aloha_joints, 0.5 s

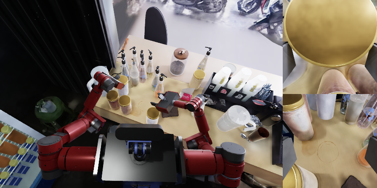R joints 134 -97 67 91 -146 80 -17, 437 -97 209, 47 69 -55, 83 -56 1, 78. L joints -134 -108 121 -84 -9 100 -6, 569 180 203, 41 -29 -87, -57 -82 0, 75. Camera -128 -8 1232, 51 1 -86, 3 -100 0
[-2.334, -1.882, 2.114, -1.472, -0.154, 1.738, -0.098, 0.96, 2.347, -1.697, 1.166, 1.582, -2.541, 1.394, -0.294, 1.00]

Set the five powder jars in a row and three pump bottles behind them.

[-2.454, -1.922, 2.231, -1.241, -0.442, 1.625, 0.198, 0.73, 2.347, -1.697, 1.166, 1.582, -2.541, 1.394, -0.294, 1.00]
